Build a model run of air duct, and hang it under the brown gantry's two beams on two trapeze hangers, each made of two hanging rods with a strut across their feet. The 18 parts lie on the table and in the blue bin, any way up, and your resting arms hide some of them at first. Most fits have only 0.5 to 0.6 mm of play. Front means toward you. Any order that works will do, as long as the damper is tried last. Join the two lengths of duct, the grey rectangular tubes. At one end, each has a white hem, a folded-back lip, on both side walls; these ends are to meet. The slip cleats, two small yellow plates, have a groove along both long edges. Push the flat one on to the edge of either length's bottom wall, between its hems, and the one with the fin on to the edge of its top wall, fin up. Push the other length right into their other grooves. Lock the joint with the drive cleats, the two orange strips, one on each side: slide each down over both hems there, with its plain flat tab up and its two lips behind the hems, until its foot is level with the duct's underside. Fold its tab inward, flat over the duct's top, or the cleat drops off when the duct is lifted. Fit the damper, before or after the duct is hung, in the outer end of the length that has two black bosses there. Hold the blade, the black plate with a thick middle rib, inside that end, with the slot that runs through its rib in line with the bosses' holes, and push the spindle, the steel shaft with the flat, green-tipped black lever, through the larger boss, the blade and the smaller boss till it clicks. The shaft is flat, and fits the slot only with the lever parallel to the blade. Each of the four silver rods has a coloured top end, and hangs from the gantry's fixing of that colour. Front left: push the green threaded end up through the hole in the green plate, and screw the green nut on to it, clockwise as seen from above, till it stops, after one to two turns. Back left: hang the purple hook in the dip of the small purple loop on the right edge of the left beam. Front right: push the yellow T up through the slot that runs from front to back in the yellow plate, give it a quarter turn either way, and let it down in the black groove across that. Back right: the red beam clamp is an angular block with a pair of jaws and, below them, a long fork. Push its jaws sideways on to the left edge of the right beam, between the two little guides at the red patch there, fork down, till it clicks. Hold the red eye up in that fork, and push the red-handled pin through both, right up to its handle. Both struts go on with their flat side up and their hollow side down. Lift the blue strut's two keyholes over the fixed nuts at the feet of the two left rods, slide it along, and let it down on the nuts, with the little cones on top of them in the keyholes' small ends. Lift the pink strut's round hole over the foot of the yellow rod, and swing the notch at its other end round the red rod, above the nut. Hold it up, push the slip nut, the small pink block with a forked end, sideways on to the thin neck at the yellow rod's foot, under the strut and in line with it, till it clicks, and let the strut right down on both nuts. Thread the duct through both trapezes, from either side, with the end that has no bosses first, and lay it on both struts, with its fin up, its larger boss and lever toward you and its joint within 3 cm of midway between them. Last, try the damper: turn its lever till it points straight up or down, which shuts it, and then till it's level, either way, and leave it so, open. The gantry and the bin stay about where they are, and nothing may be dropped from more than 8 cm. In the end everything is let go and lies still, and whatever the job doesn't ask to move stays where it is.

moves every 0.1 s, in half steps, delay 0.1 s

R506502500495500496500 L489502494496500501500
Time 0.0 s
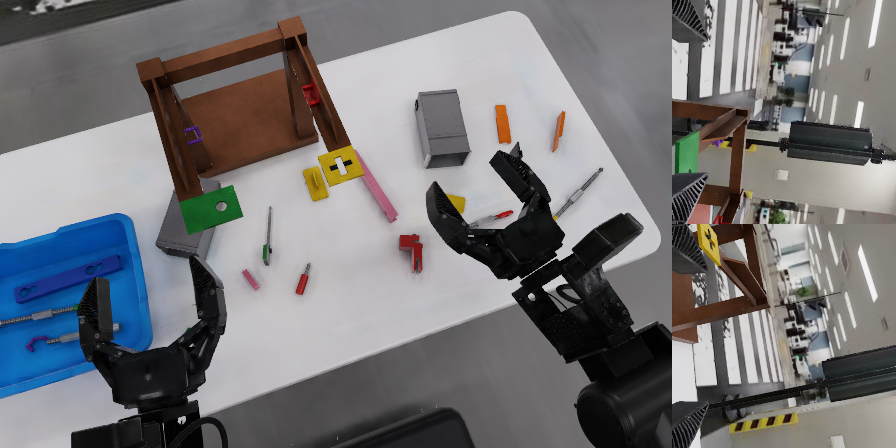C571 R533640320449502586585521549105e597630185 L443632287480491598598489519104e468632140

R511502499490498492500 L480502491490502499500
R523496501484496484500e572476526 L458504482479502499500e426482469
R529498501479496480500e585472536 L439504474473504500500e401474463
R519492500488496486500 L460494481482504503500
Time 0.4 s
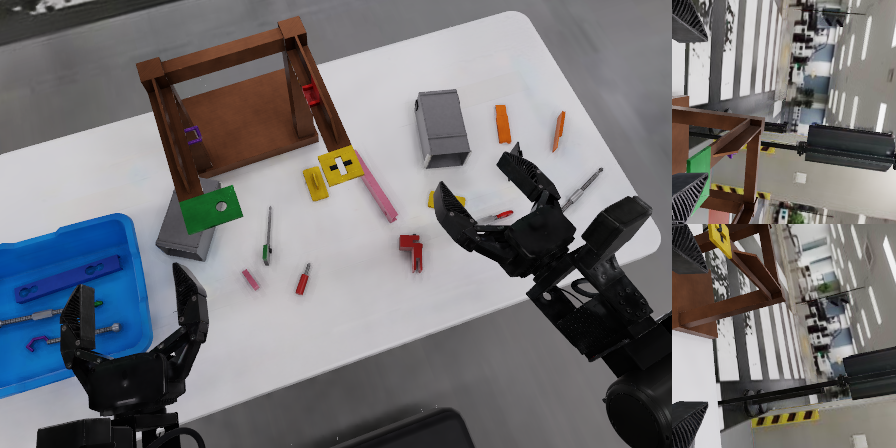C571 R537642320449516584585521548105e604628188 L437635285482503598598489519104e460630137

R519494500488496486500 L456496479482502503500
R525502500481496481500 L444508473473502498500e440476484
R523490506486496485500 L446498478480502502500e444478490
R523490506486496485500 L446496478480502504500
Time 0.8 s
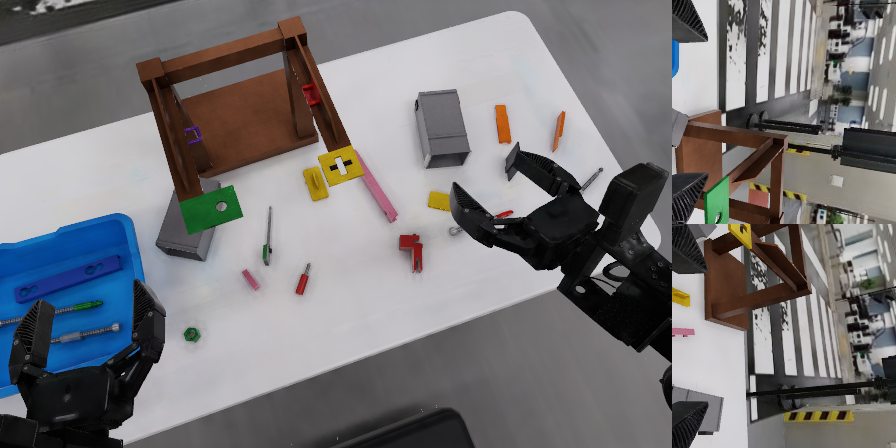C571 R541643320449533580586517548105e613625194 L427636280484519597598491518104e448625133

R528496503481496481500 L440506472471504499500
R525488506488498486500 L446494480480502502500
R527488509486498485500 L441492481480502504500
R528500503477496480500 L439504474471504499500
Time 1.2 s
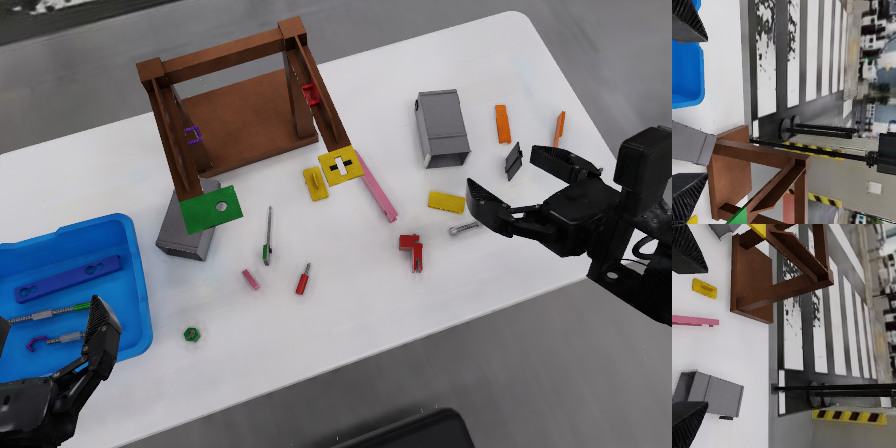C571 R546644319451549572586514549105e616624204 L417638275487537592598493517104e438622134

R525488513489498484500 L446490484482502503500
R528490511486498485500 L451494484479500501500
R533500502475496479500 L453508476466504500500
R541490516476496475500e511466613 L445496482467504504500
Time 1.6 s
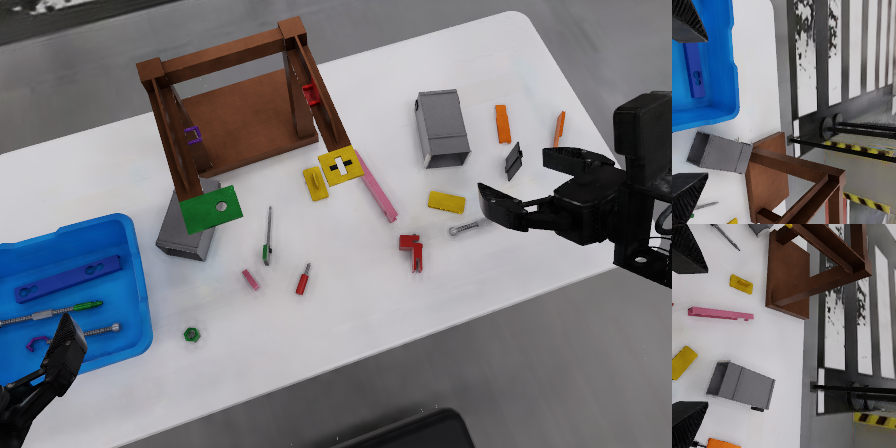C571 R551645317457566561586510550105e617623219 L408640270491555583599495514104e427620141

R537490516478496478500e544430605 L454500485466502501500
R545504511473496474500 L468500489466502500500
R541508505470496475500 L477498494466504500500e418436564
R542508505473496474500e559362572 L486500498467504498500e405396538
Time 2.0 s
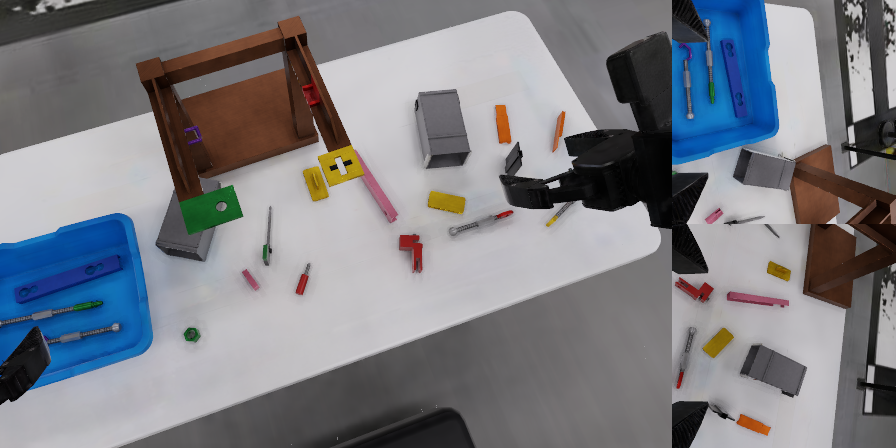C571 R558644318467583546585505552105e623610240 L402641266494575566599498512104e412615157

R537510502474496477500e539372561 L482512490466502500500
R527508500482498484500 L494512494477502499500
R520506502487498487500 L495506496483502501500e457412509
R519502500485496487500 L497506497481502500500e458400512
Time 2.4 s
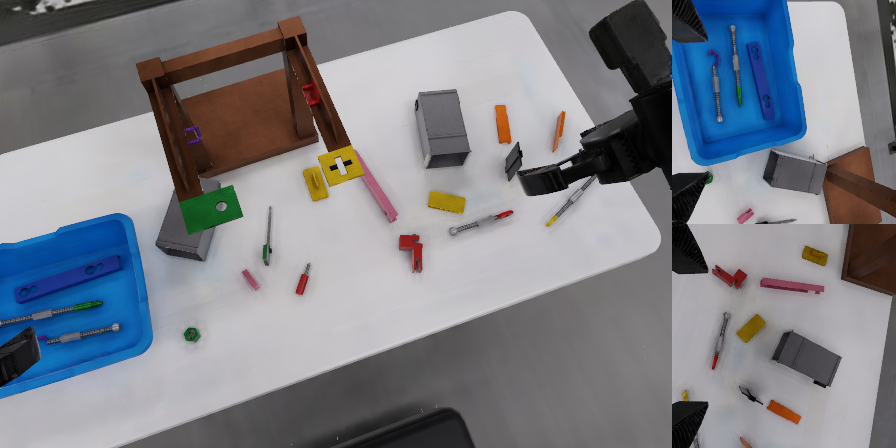C571 R564645319478593531585502553105e630589252 L400642264496587550600499510104e398597163

R520500504487498487500e491458533 L494506494481502500500
R518502504489498490500e493460529 L496508494483502501500
R512500502494500494500 L496502499491500501500e490468518
R510500501494500494500 L497502497484502499500e492480544
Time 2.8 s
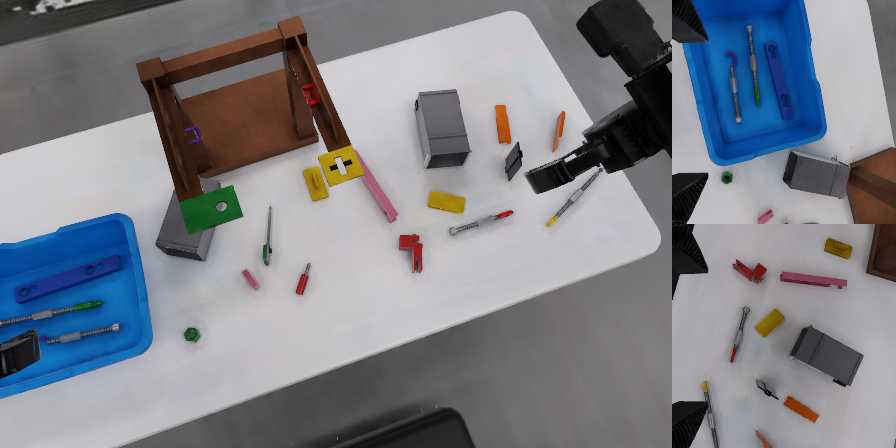C571 R568645318485596522584501555105e627583258 L400644263497592539600500508104e392584169

R513502500490498491500 L499506491469504498500
R508502502494498494500 L497504501475504498500
Re503480505 L494500504485502501500
Re506480500 L496498501493500502500e498482518
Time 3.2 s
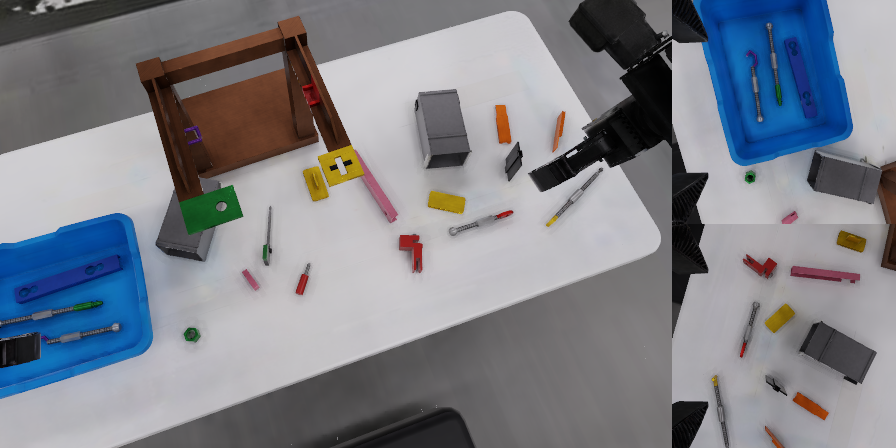C571 R569646318489598517583500555105e625582261 L400645261499597523600500506104e392583179

Le496486505
L497498501
hold
hold
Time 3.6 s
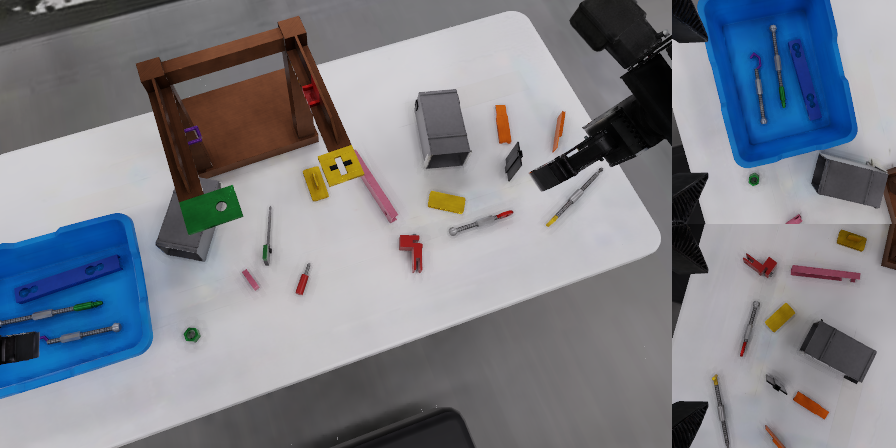C571 R570646319489598518583499555105e626580261 L400645261498598521600501506104e391581181

hold
hold
hold
hold
R493510496498504499460
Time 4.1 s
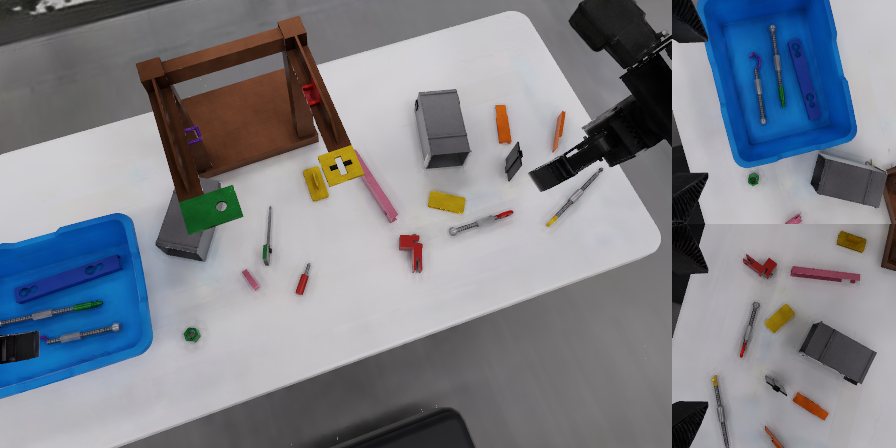C571 R570646319489598517583500556105e626580261 L400645261498598521600501506104e391581181

R484518492498510499460
R470536484494514498460
R459550476492518498460
R462548475492516498467
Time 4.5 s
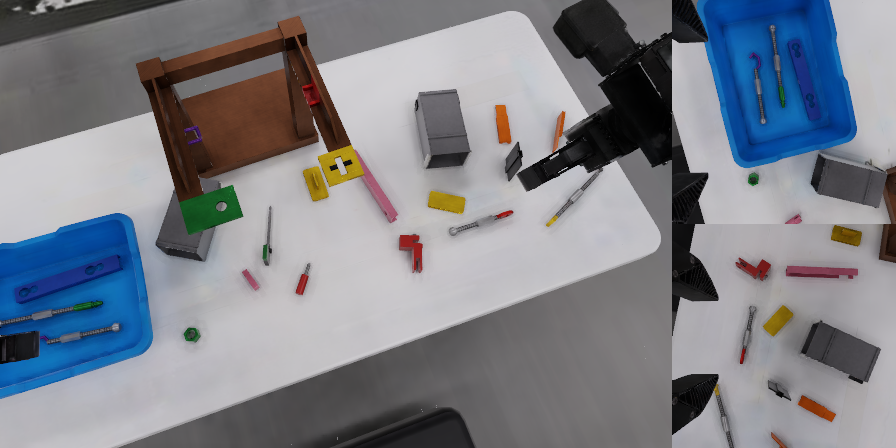C571 R565650317491598517588500548062e625581261 L400645261498598521600501506104e391581181

R462546475492516498478
R455548477492518498490
R452552472492518498500e482520509
R454554472492520498500e482518509
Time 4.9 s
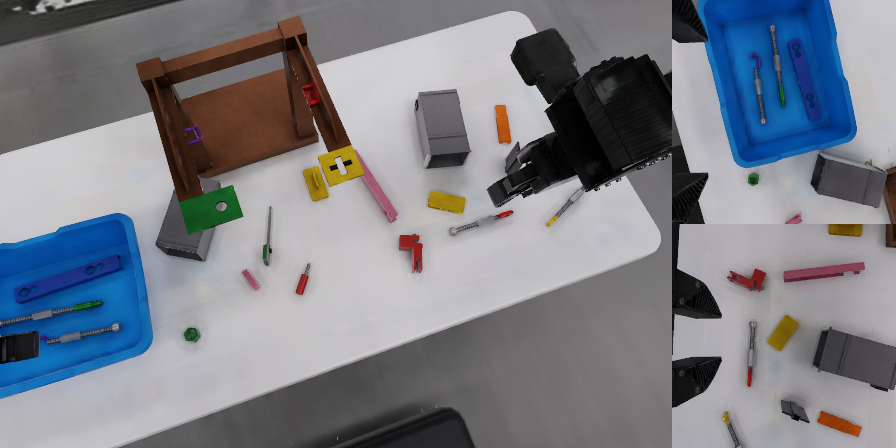C571 R556660313495599513594500535036e622587262 L400645261498598521600501506104e391581181

R456552473492520498500
R454550472492518498500
R454552472492518498500
R452554472490520499500
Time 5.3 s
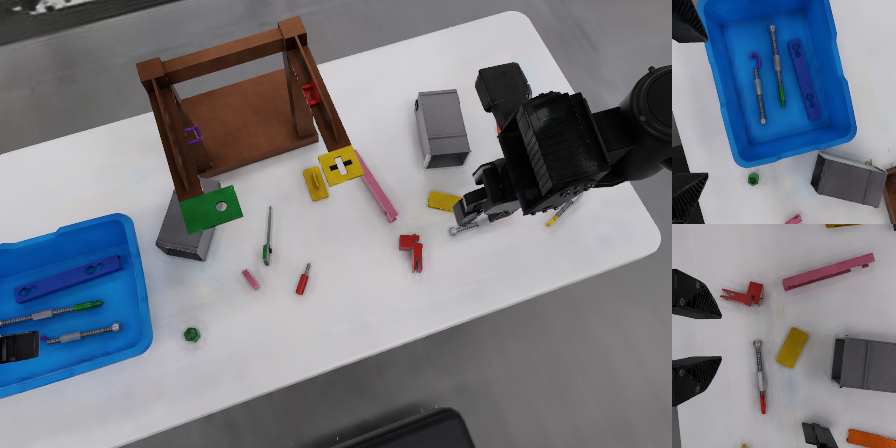C571 R547670309498600509598500520035e617592264 L400645261498598521600501506104e391581181

R456552473490520499500
R476532484494512498500e482506509
R481526487497508497500e486498512
R480524491497510497500
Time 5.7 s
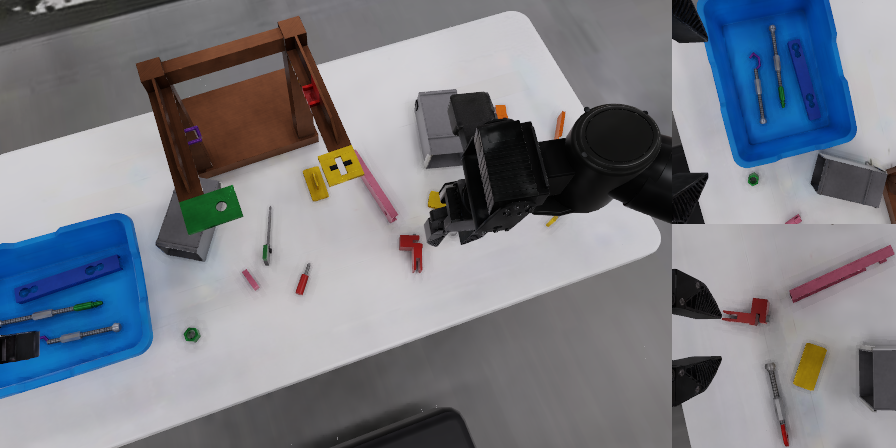C571 R540678304500600504600500508035e612597265 L400645261498598521600501506104e391581181

R475528486496510499500
R482524490496510499500
R487520489496508499500
R488516492498506499500e491494510
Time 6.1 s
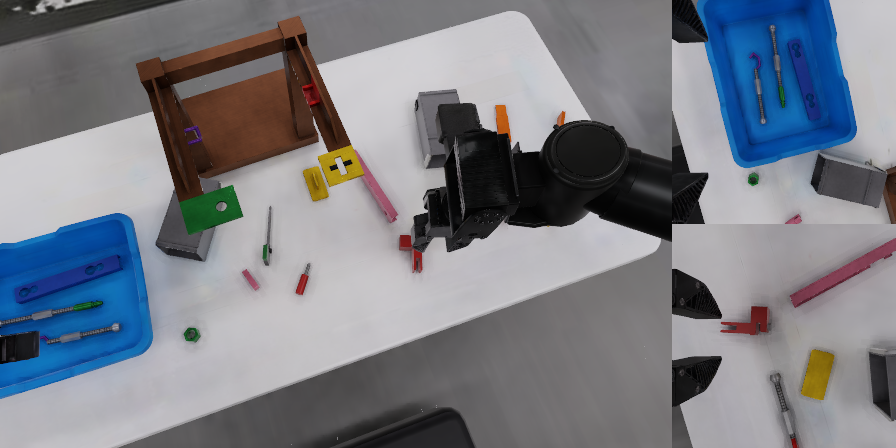C571 R535683303501600502600499501035e608599266 L400645261498598521600501506104e391581181

R494510494e494486511
R497506497499502497500
R494508498
R491512495498504499500
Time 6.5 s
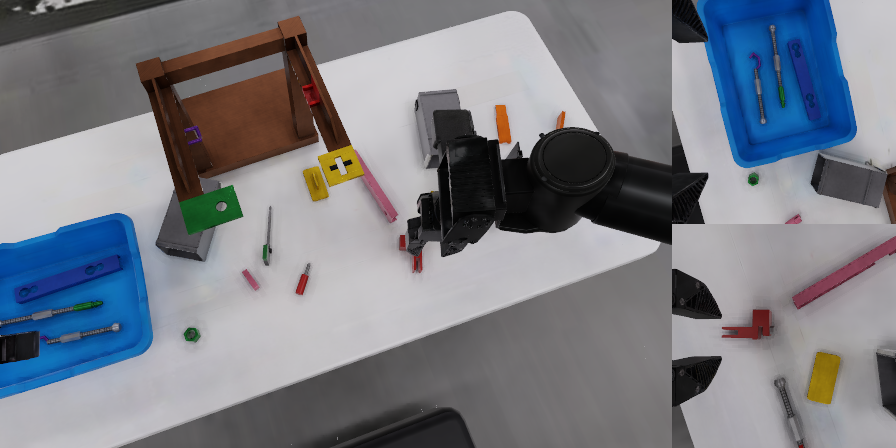C571 R533685302501600501600499499035e607598268 L400645261498598521600501506104e391581181

R491512495
R494510494498504499500e493492508
R497506497e497488510
hold
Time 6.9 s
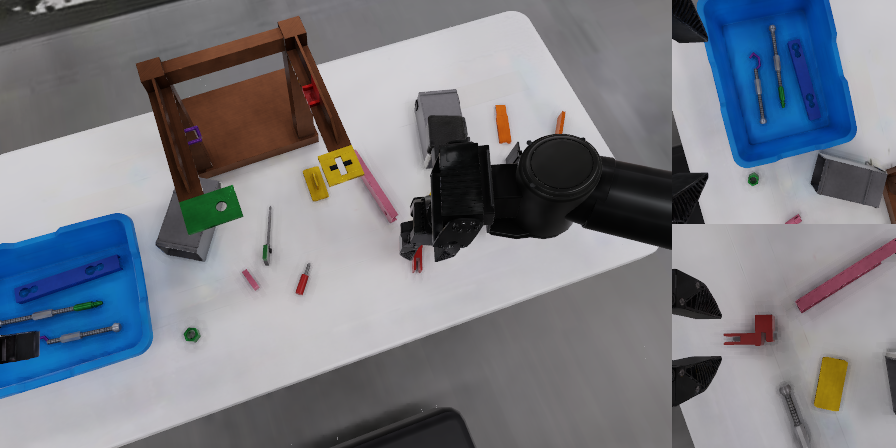C571 R531687301501600500600499496035e606599268 L400645261498598521600501506104e391581181

hold
hold
hold
R502510501
R502518501
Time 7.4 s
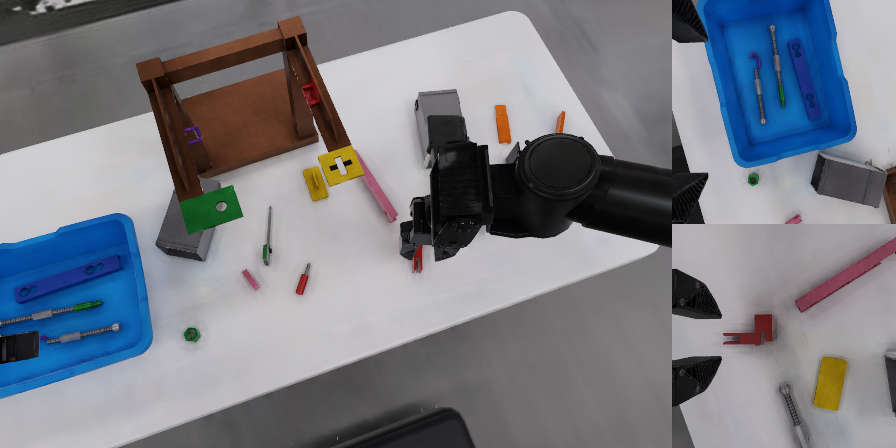C571 R532687301502600500600498496035e605598269 L400645261498598521600501506104e391581181

R503540499
R501554496
R504540495
R503532497
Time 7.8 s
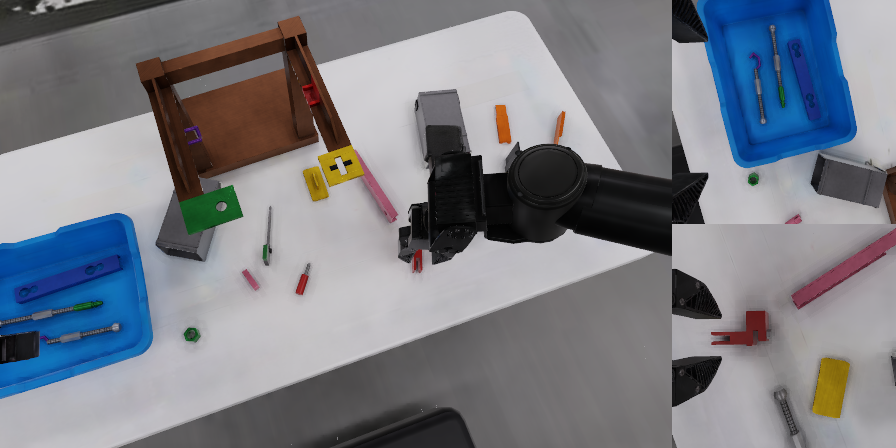C571 R532694301502600501600498495035e604600268 L400645261498598521600501506104e391581181

R500532500
R504534495
R501524496
R501520496
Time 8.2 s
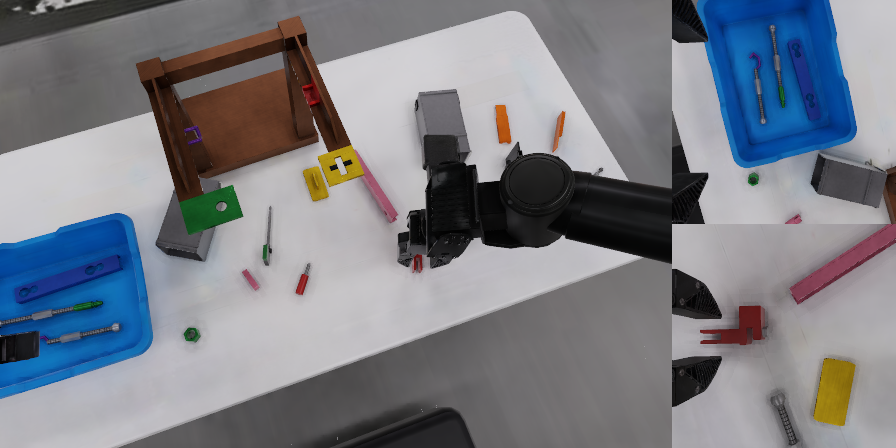C571 R532700301502600501600498495035e602602268 L400645261498598521600501506104e391581181

R499518497
R501518498
R499516497
R501516498
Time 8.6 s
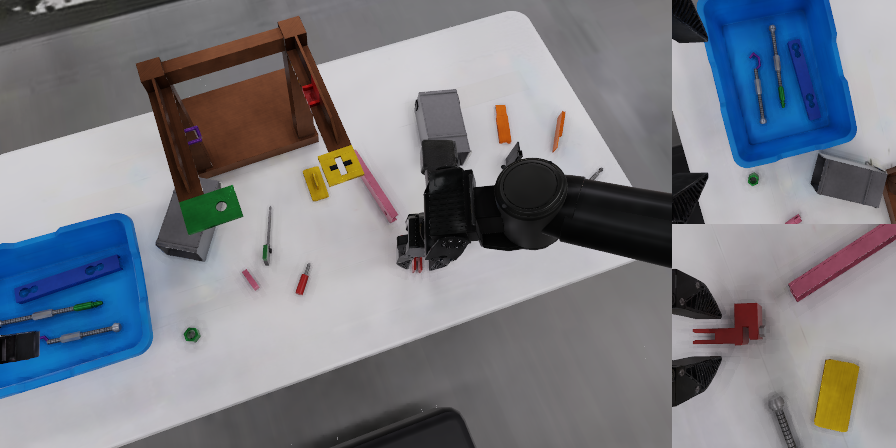C571 R532704301502600501600498495035e601603268 L400645261498598521600501506104e391581181

R499516496
R501512496
R499506497498498499466
R499504497498498499466
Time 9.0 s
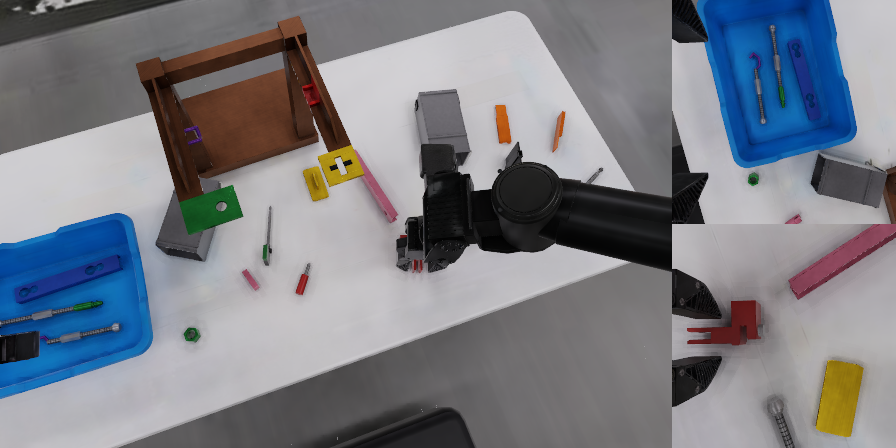C571 R533706301502600500600498495030e600604268 L400645261498598521600501506104e391581181

R498502499500498500477
R498500499500500500487
R499500497500500500487
R499500497500500500487
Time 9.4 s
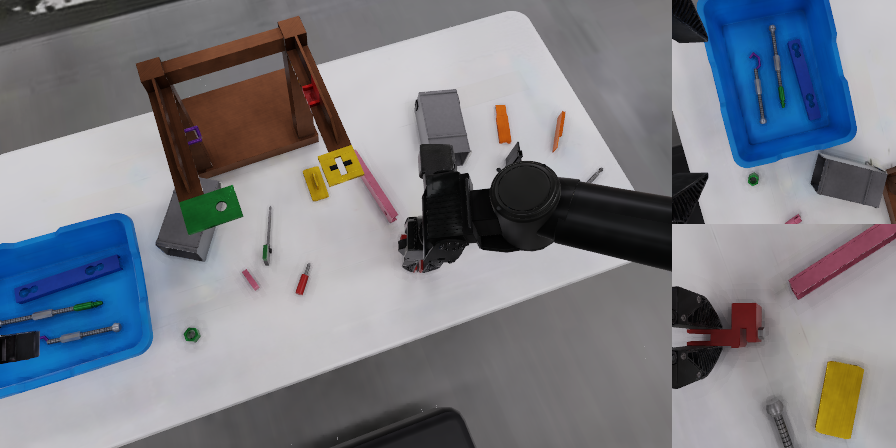C571 R532706301502600500600498496015e600604268 L400645261498598521600501506104e391581181

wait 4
R500488500 L508502509503502497500
R500476500 L516506516508506496500
R496458505504500501490 L537512527515512494500
R493446508506500502490 L553518538521516492500e502512482
R492460504 L539512528515510494500e497494482
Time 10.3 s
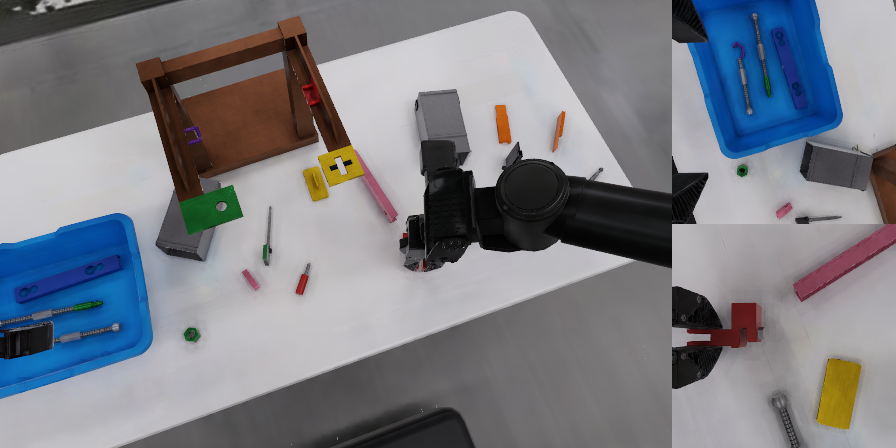C571 R532701300502600501600498496015e602603268 L405647267503596529600497500104e392584180

R485474508513496504490 L537512523514512496500
R478480510524494504490 L548516539519516494500
R479484501520496504490 L548516528517514493500
R478488497520496504490 L547516530517514493500e499502483
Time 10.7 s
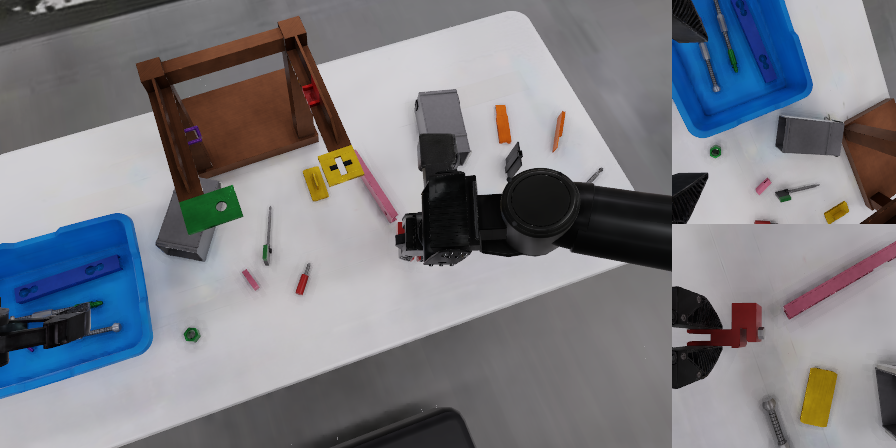C571 R529695303500599513600500498015e604602267 L413649274510591541599494490104e392585177

R475490505526494504490 L550520535520514492500e501504485
R475492498520494504490 L546520528515512492500
R477492499520494504490 L546522526515514494500
R473488506528494505490 L553520538521516492500
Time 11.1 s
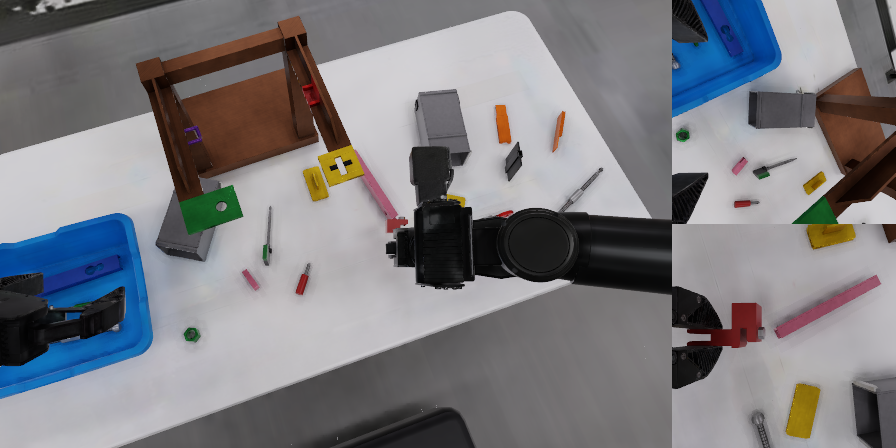C571 R524693305497595530600503502015e606603265 L422652282518583552597491480104e393587175

R476494496522494505490 L548520526515514492500
R477494494520494504490 L546522526515512492500
R473490504526494504490 L553520538521514492500
R475494498520494504490 L548524526515514492500
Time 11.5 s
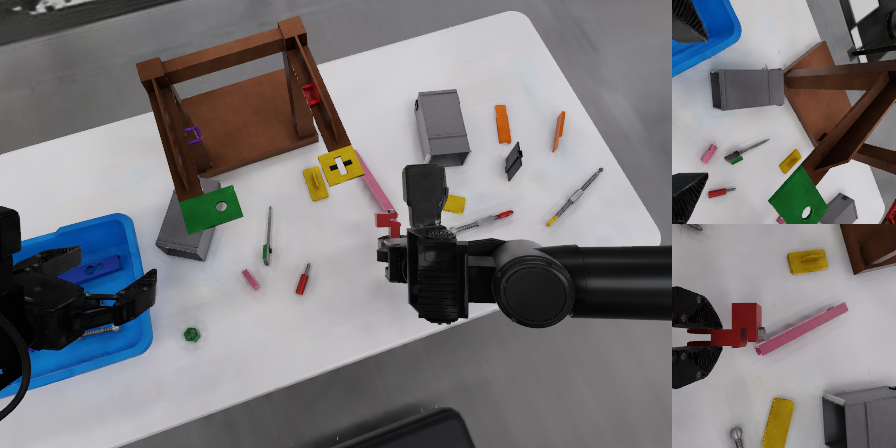C571 R519690307492588548600505507015e606606263 L431654291528573562594491468104e394592174

R477492501520494504490 L546522528515514492500
R471484512526494504490 L546520538520514492500
R473488504520496504490 L544524527513512492500
R475486511522496505490 L541524528515512492500
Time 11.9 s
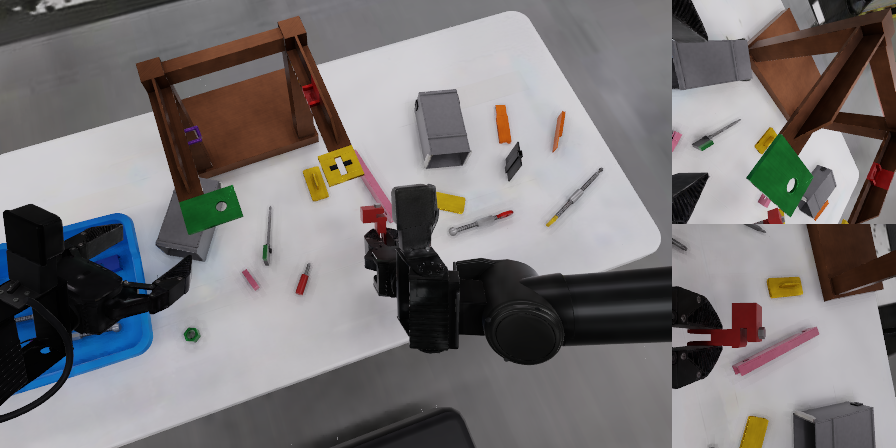C571 R514687308487578562599507512015e604609262 L441658298539563568590491456104e398599176

R472478522526494504490 L548522539521514492500
R474484515520494502490 L544526527515510492500
R474478523522496503490 L541524528513510492500
R468468534526496504490 L546522538519514494500
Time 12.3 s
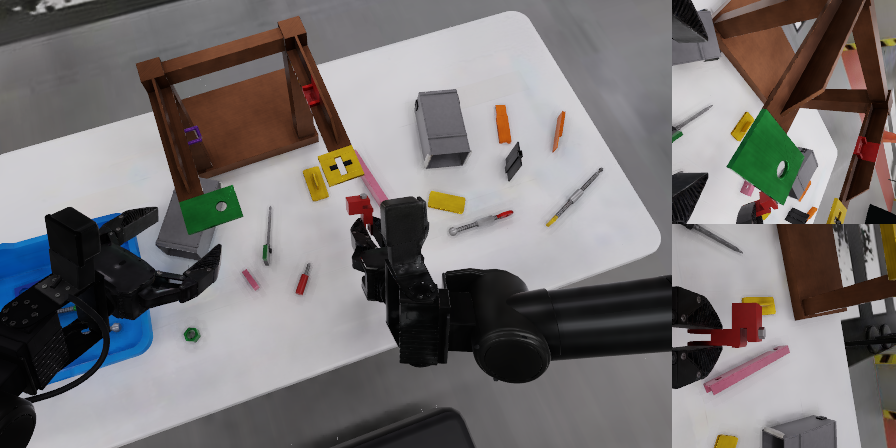C571 R508682313482565574598507517015e601612261 L451661305548551571585494447104e402607179

R472474529522496503490 L540522532516512495500
R472470533522496503490 L532518530515510494500
R466462539526494504490 L535516535517512493500
R468464540524496504490e480514496 L534518530515510494500e544540531
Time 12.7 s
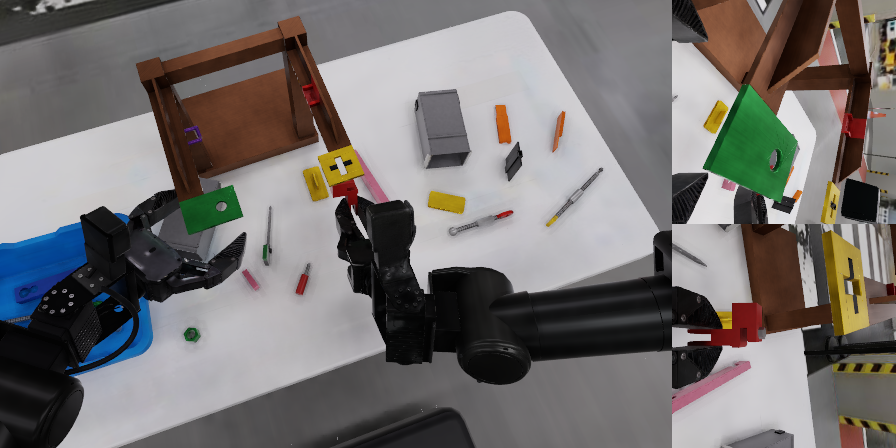C571 R501675319477550584597507522015e596614261 L460663313558538572579498438104e409614185

R469466538522496503490e478516495 L520516521508506496500e535528522
R467462542524496504490 L511510516506504496500
R470464541524496504490 L506508513505502497500
R469462543524496504490 L502504507
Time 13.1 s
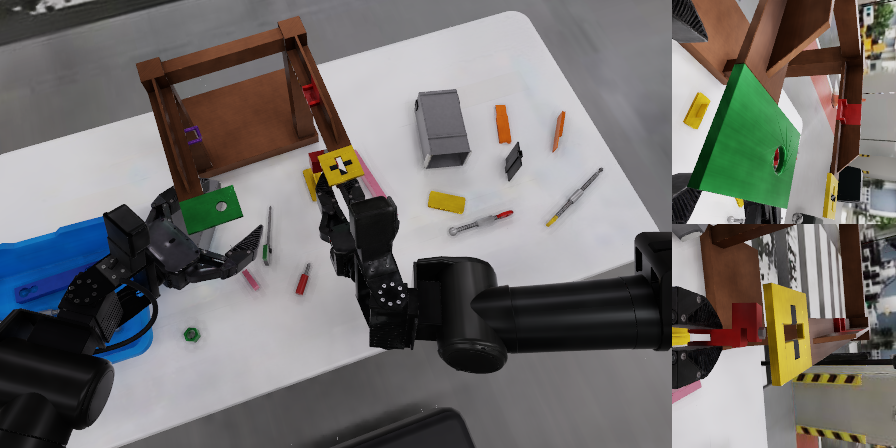C571 R494667327473534590596505527015e591616261 L465666317563531571575500434104e415620189

R467460544526496504490
R468464540524496504490
R474472534518496502490
R480474529516498501490
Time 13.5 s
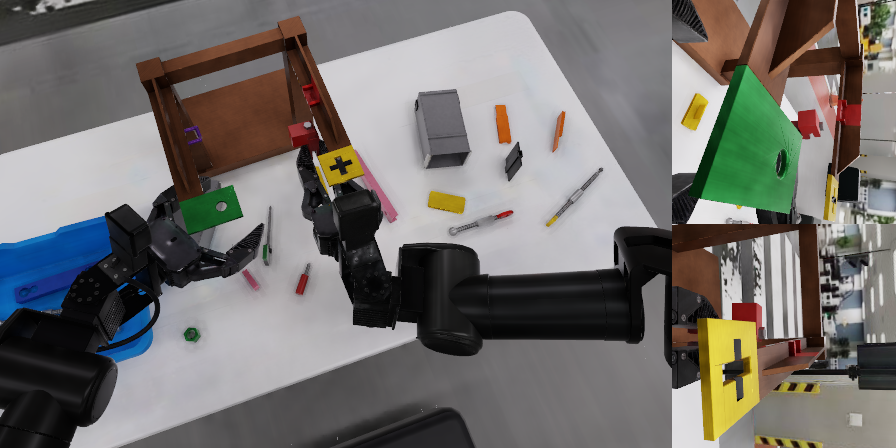C571 R487659335469517593595503531015e585617262 L465666317563531572575500434104e416620190

R483476526514498502490
R485482520510498501490
R490486518510498501490
R491486516508498501490e489508494
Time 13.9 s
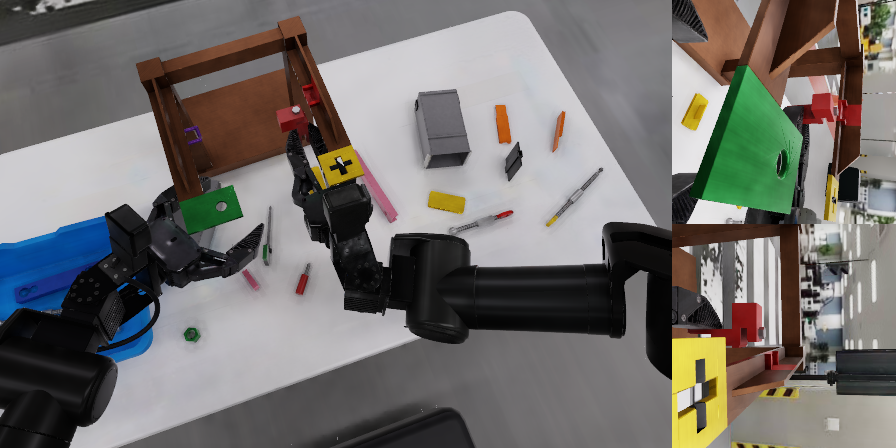C571 R483655339467508594594501533015e581618262 L465666317563531572575500434104e416620190

R495490515506500500490
R494492513506500502490
R492492510
R494492511504500499490
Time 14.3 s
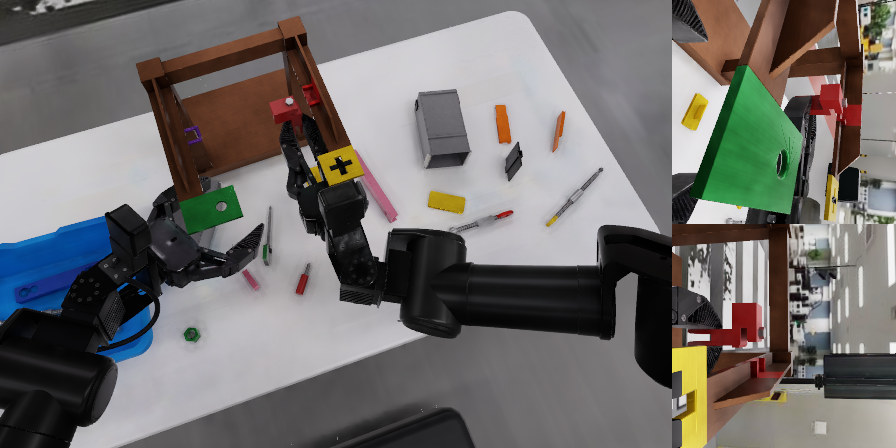C571 R481652341465503594594501535015e579619262 L465666317563531572575500434104e416620190

R497492510
R500494506
R499496504
R499498504
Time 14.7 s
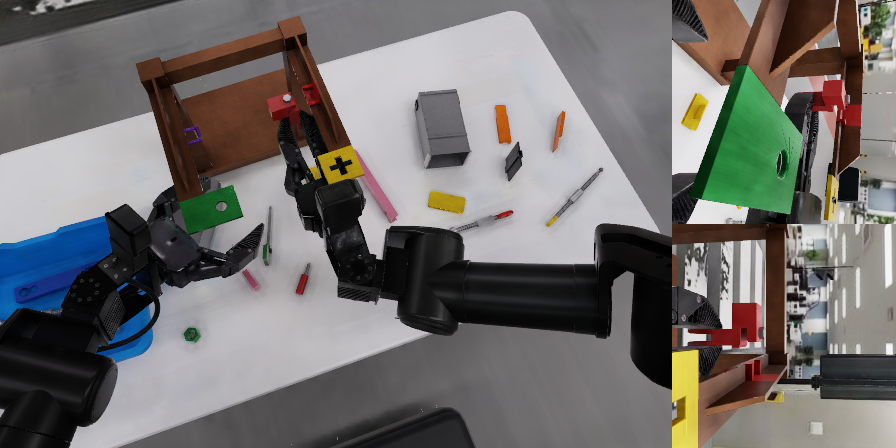C571 R481652342465502594594500535015e578619262 L465666317563531572575500434104e416620190

R501498504
R501498504
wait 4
R506500500501500503490
R513500500
R511504499
R504502499
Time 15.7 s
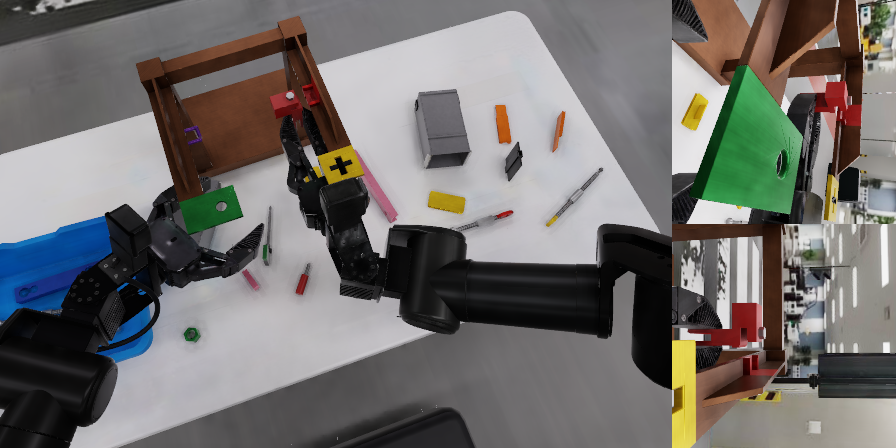C571 R482651343466500594594500534015e579619262 L465666317563531572575500434104e416620190

hold
R501500498
R503500499
R508500502
R510502503
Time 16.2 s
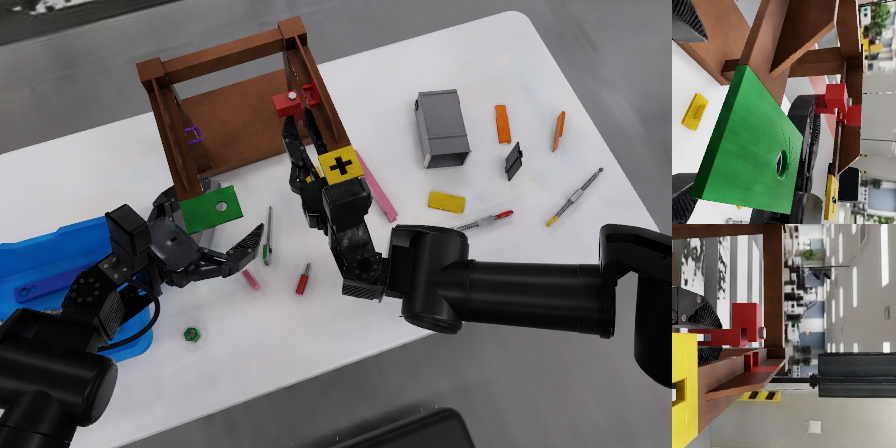C571 R482651343465500594594500535015e580619262 L465666317563531572575500434104e416620190

R511502504
R511500504
R511500504
R511500504
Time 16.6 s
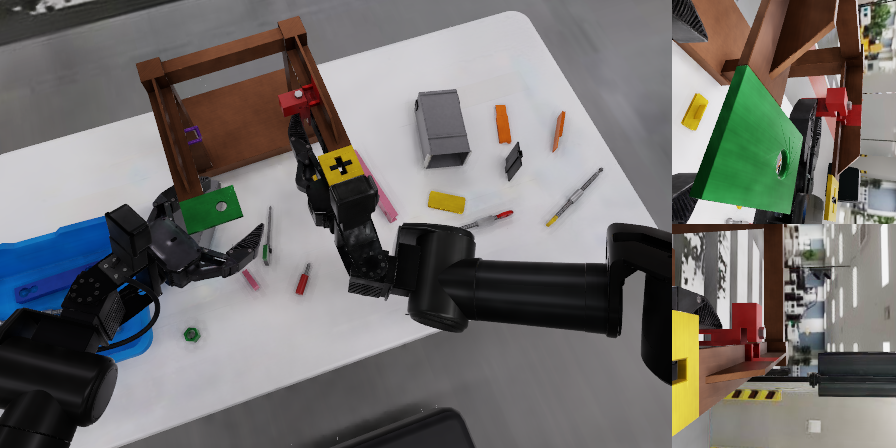C571 R485651344465500594594500535015e581618262 L465666317563531572575500434104e416620190

R511500504
R511500504
R515500507
R516500508
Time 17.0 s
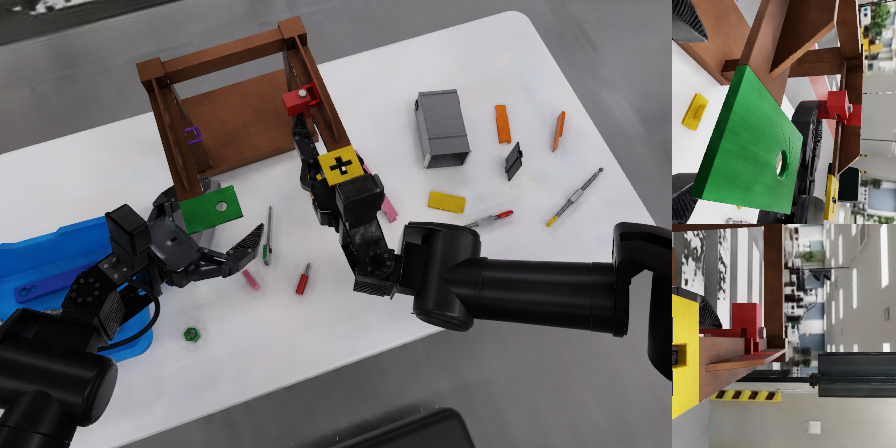C571 R486651344465500594594500535015e583618262 L465666317563531572575500434104e416620190

R515500507
R515500507
R511500506
R509500505
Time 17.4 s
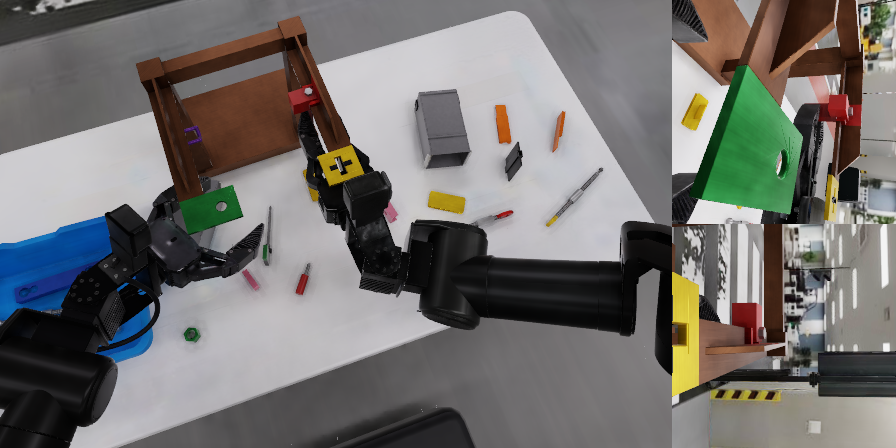C571 R488651344464500593593500536015e584618262 L465666317563531572575500434104e416620190

R507500504
R509500505
R507500504
R507500504
R507500504
R507500504
R503500503
R500500500502500501490
R500500500502500501514
R500500500500500500512
R500500500500500500510
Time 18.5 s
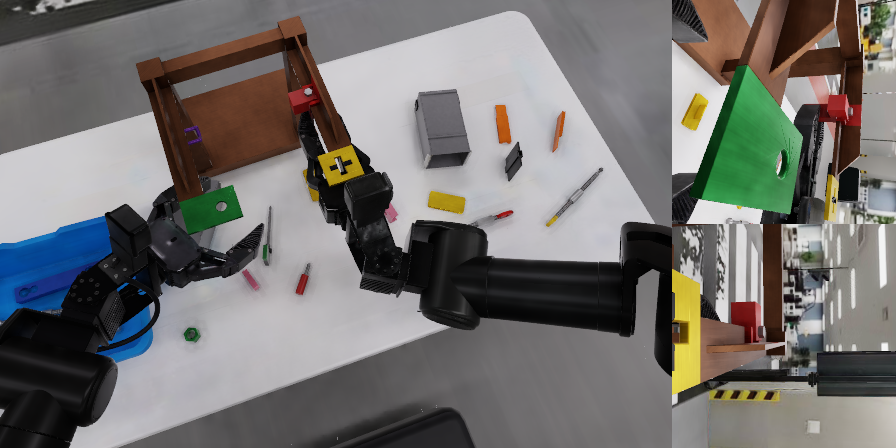C571 R488651345465500594594501535019e584618262 L465666317563531572575500434104e416620190

hold
R496500499
R496500499
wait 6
R504500489 L505508491497496501460
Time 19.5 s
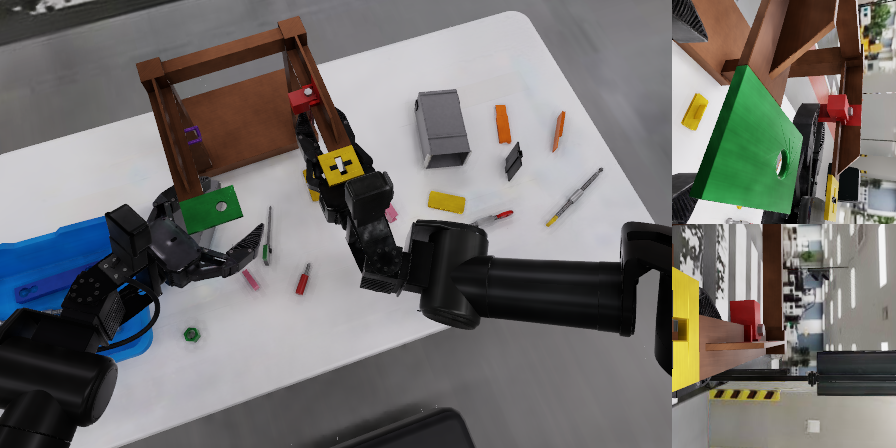C571 R488651345465500594594501535026e584618262 L465666317563531572575500434104e416620190

R507500479 L508514482492494504460
R514504463 L520530458485488508460
R520506452496500501500 L526536445482484509460
R517506461 L529528451485490506467
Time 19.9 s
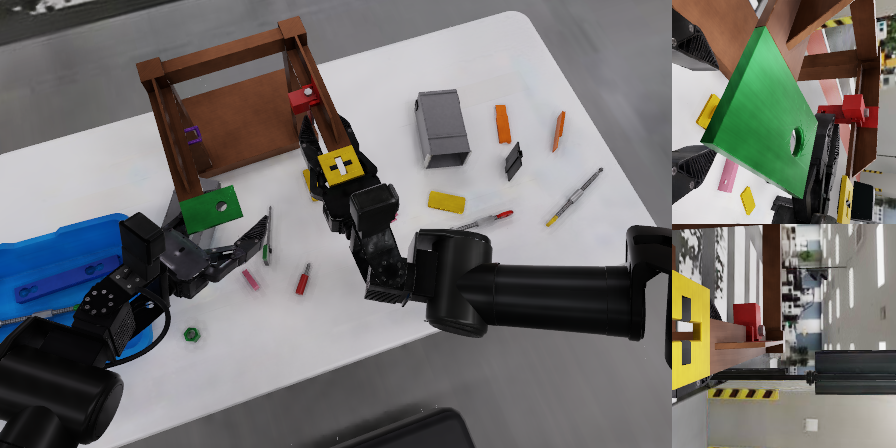C571 R490651340465500594594501535026e587618261 L466670313555538574580500440061e414620186

R518506472491504503500 L526528454485490508477
R526512479485510506500 L524534447482484509489
R523510482485508506500 L529532449485486508500
R525512489482510509500 L530534447483486507500
